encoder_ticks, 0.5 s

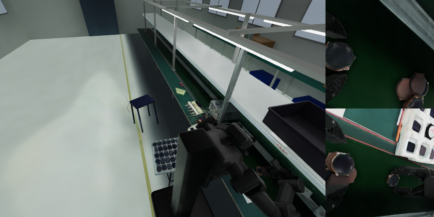R joints -44 -31 50 -75 1 4 67, 513 -37 94, 0 66 -75, 96 22 20, 78. L joints -38 36 -45 -79 9 41 -48, 540 188 12, 26 -47 -84, -86 -50 1, 68. Camera -527 -484 1350, 20 75 -63, 97 -25 0
1545,1694,2621,1199,2060,2089,2806,78,1612,2462,1533,1153,2152,2515,1506,68

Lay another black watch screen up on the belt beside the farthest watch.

1543,1695,2623,1201,2061,2089,2807,78,1664,2519,1606,967,2212,2634,1550,71
